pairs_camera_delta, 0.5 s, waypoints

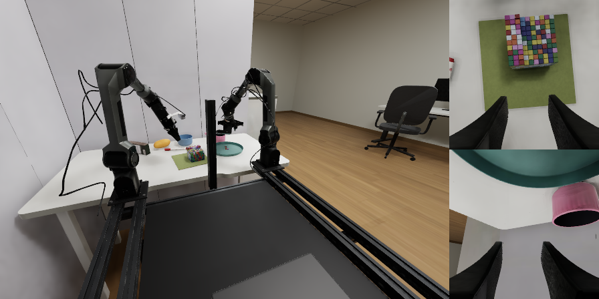R 47 -139 1131, 14 37 92, -98 -7 18, 40. L -258 -66 911, 39 78 49, 42 33 -85, 40. Camera 442, 0 -92 -39

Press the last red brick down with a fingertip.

R: rotation rx=+0.1 ry=+0.0 rz=+0.0 grip=+1 | L: position x=-3 y=+1 z=+0 rotation rx=+0.2 ry=+0.3 rz=+1.1 grip=+1
